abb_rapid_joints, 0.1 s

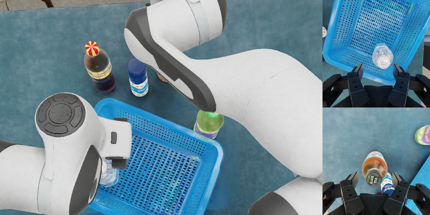R joints 13 32 10 -88 -6 119 68, 650 -1 197, -1 0 -100, -100 -3 1, 64. L joints -6 -23 -8 -156 -4 133 37, 368 166 214, 0 0 -100, -100 3 0, 56. Camera 206 28 1081, 30 0 -95, -2 -100 0
T_ROB_R: MoveAbsJ [12.6,32.3,10.4,-88.0,-6.3,119.3,67.9], vmax, fine, tool0;
T_ROB_R: g_MoveTo 63.8;
T_ROB_L: MoveAbsJ [-5.6,-23.3,-7.9,-155.9,-4.3,132.8,37.0], vmax, fine, tool0;
T_ROB_L: g_MoveTo 56.2;

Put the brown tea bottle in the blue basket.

T_ROB_R: MoveAbsJ [12.6,32.3,10.4,-88.7,-6.5,120.3,68.0], vmax, fine, tool0;
T_ROB_R: g_MoveTo 23.7;
T_ROB_L: MoveAbsJ [-5.0,-21.5,-7.4,-151.8,-3.6,130.5,37.8], vmax, fine, tool0;
T_ROB_L: g_MoveTo 64.2;
